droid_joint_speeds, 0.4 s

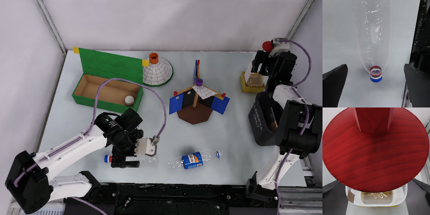R joints -13 106 69 19 -11 -3, 535 -394 180, 96 -2 -29, -2 -100 0, 77. L joints -41 68 47 -60 12 51, 136 174 96, -1 -26 -97, -100 6 0, 85. Camera -180 27 983, 51 2 -86, 2 -100 -1

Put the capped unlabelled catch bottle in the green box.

[0.00, 0.11, -0.14, 0.26, 0.01, -0.01, 0.59, 0.00, 0.00, 0.00, 0.00, 0.00, 0.00, 0.07]
